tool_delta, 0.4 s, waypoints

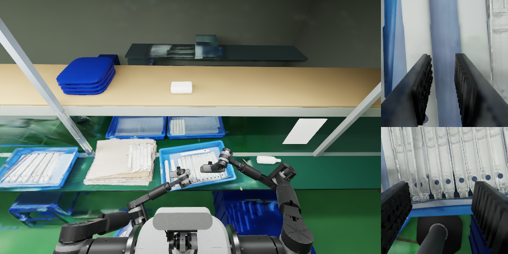R 144 1060 585, -17 92 36, 99 15 9, 47. L -66 1192 622, -9 91 41, 98 2 18, 19. Camera 1253, 1 72 69, 100 -2 0

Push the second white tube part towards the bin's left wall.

R499501501500500500499 L519500515500500500481
